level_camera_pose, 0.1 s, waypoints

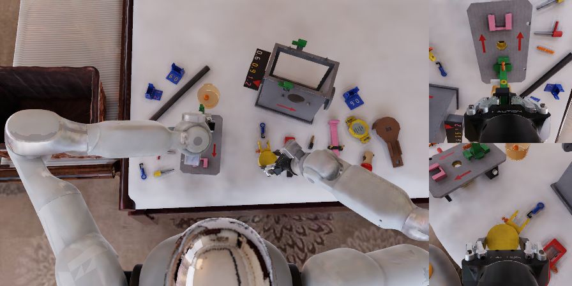R 197 1248 340, -37 88 30, 66 3 75, 64. L -26 1129 444, 6 86 50, -99 0 11, 16. Camera 1278, 1 95 31, 100 -1 0
R549812335463588530566503575064 L494782361506586550401500511016

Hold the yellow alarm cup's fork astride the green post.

R549811337462587532566501575023 L493783361506586550401500511000
